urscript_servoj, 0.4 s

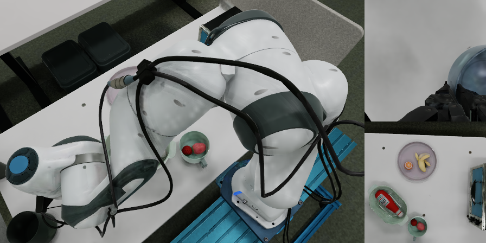R joints 30 11 26 -127 -12 135 6, 312 441 185, 7 -4 -100, 86 -50 8, 5. Camera 7 318 1008, 35 -29 -89, -64 -77 0
servoj([0.5245, 0.1870, 0.4623, -2.2181, -0.2093, 2.3620, 0.0978])
rq_move(240)

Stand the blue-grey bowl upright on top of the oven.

servoj([0.4606, -0.0538, 0.4503, -2.4187, -0.0940, 2.3625, -0.0563])
rq_move(255)
